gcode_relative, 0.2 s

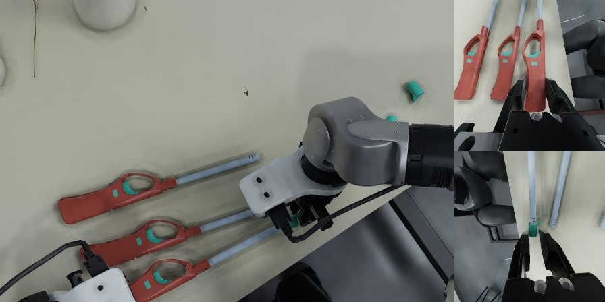R 191 -143 34, -25 34 -91, 94 -14 -31, 13. L 223 85 33, -7 -61 -79, -99 11 0, 29. Camera 157 -11 827, 19 -12 -97, -54 -84 0

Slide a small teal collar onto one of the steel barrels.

T1 G91 G1 X0.9 Y3.0 Z0.2 A-4.4 B0.5 C1.2 S0.0
T2 G91 G1 X0.1 Y0.9 Z-0.4 A0.5 B0.2 C0.3 S17.5
